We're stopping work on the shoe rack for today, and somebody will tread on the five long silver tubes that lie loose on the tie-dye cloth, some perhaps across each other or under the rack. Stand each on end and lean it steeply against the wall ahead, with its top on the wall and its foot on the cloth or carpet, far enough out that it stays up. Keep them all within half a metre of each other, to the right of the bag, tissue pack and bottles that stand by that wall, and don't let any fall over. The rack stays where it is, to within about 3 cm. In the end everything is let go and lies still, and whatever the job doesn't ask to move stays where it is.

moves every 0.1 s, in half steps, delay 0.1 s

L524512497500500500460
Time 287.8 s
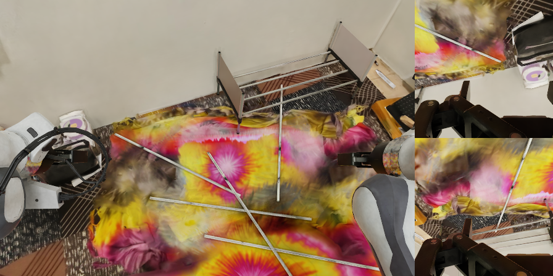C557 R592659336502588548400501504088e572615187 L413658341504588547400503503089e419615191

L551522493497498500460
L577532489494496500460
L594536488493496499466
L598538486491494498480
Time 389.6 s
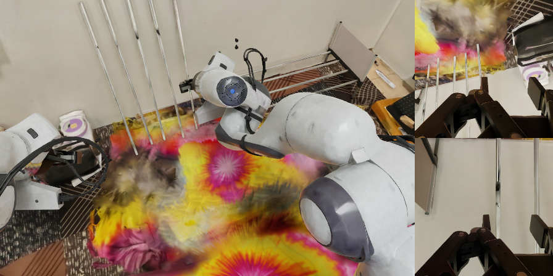C557 R490674420472563572407500464051e560600288 L413658341504588547400503503050e400619191

R522504456491504498500
R514518475491502498500
R507520485493502499500
R506516487494502498500
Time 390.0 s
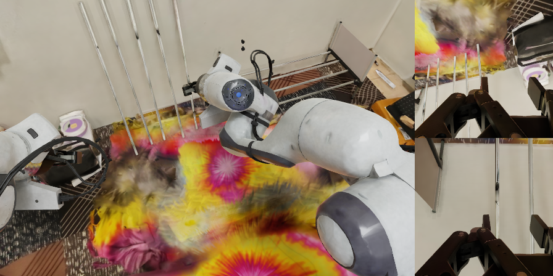C557 R492673416473564572406500465051e562596283 L413658341504588547400503503050e400619191

R505512488494502498500
R503512490
R503512490
R503510490
R503510490
R503510490
R503510490
R503510490
R502508488
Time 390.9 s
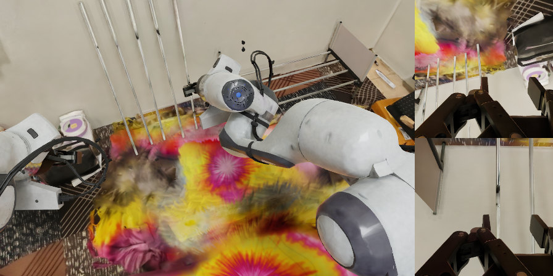C557 R492674416474565571406501465051e562596283 L413658341504588547400503503050e400619191

R502506491
R504502493
R504498495
R504498495
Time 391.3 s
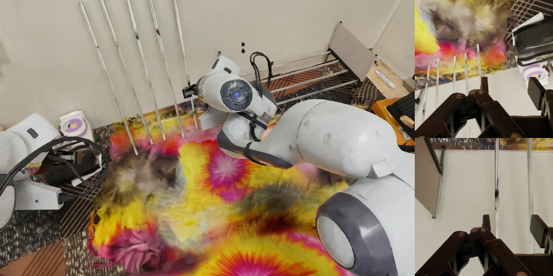C557 R492675415474566571406500465051e562596282 L413658341504588547400503503050e400619191

R504496495
R504496495
R504496495
R504496495
R504496495
R504498495
R504498495
R503498497
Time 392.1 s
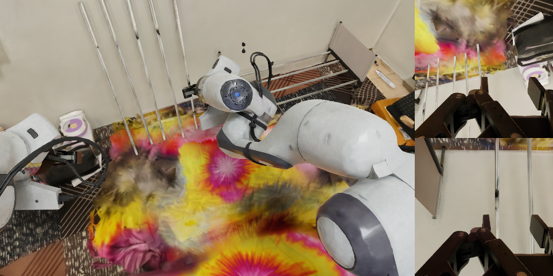C557 R492675415474566571406500465051e562596282 L413658341504588547400503503050e400619191

R504498498
hold
hold
hold
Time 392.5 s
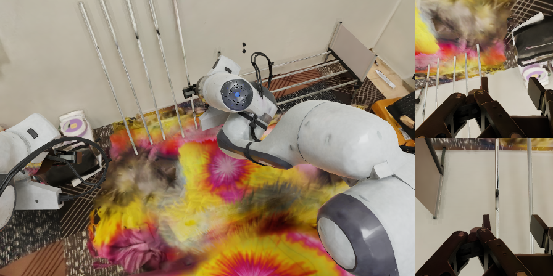C557 R492675415474566570406500466051e562596282 L413658341504588547400503503050e400619191

hold
hold
hold
hold
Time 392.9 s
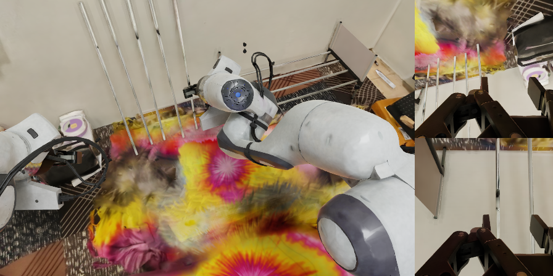C557 R493675415474566571406500466051e562596282 L413658341504588547400503503050e400619191

done
